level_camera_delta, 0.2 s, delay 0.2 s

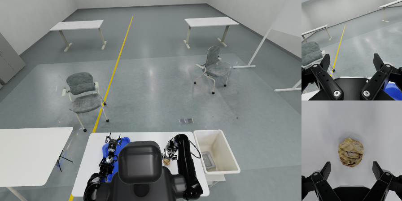R 129 1256 437, -1 100 5, 99 2 -12, 87. L -369 1143 643, 3 2 100, 95 30 -3, 87. Camera 1338, -2 73 69, 100 2 0

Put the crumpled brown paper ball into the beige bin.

R498507498500501501500
